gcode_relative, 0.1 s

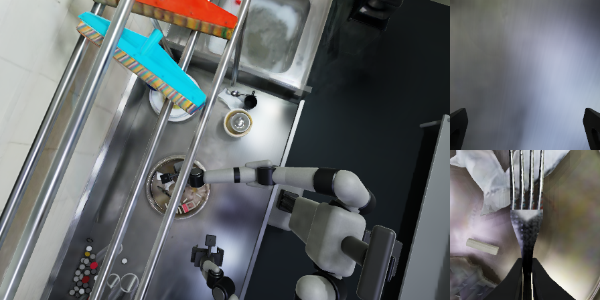R 628 -9 46, 37 23 -90, 61 -79 4, 7. L 381 268 122, 13 -13 -98, -98 -16 -10, 89. Camera 420 -110 1081, 2 -8 -100, -95 -31 0

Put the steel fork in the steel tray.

T1 G91 G1 X0.5 Y0.0 Z-0.4 A0.0 B0.0 C0.0 S23.9
T2 G91 G1 X0.0 Y0.0 Z0.0 A0.0 B0.0 C0.0 S90.0
